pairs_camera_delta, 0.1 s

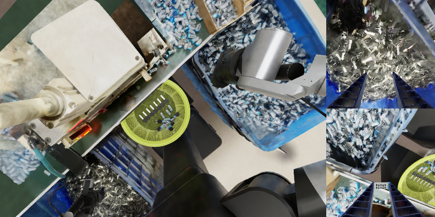R 185 -140 637, 0 -16 99, -33 93 15, 32. L -370 450 982, -1 -10 99, 100 4 1, 54. Camera 756, 0 17 -99

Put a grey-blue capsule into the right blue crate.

R: position x=+9 y=-11 z=-12 rotation rx=+0.7 ry=-0.4 rz=+3.1 grip=-32 | L: position x=+0 y=+0 z=+0 rotation rx=+0.1 ry=+0.0 rz=+0.0 grip=+2
